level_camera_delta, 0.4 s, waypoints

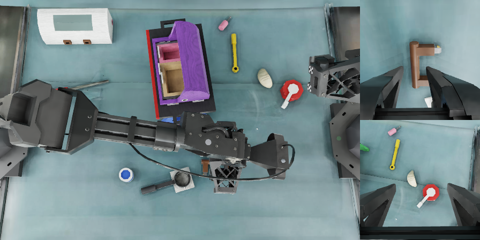R 273 511 251, -14 71 69, 98 2 17, 65. L 98 748 99, 2 100 0, -4 1 -100, 28. Camera 783, 0 97 26, 100 0 0

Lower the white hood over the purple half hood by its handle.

R499502501501500498501 L496518500501501503502
